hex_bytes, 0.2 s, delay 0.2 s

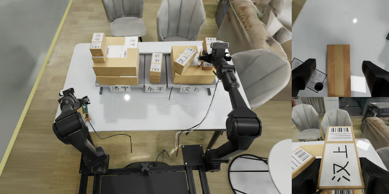R 350 639 642, 4 40 92, 100 -1 -4, 60. L -418 881 446, -16 93 34, 90 0 43, 83. Camera 954, -1 87 50, 100 1 0

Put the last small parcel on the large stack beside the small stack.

7887FF84A8037E07E76A47D97F58888048017F8000
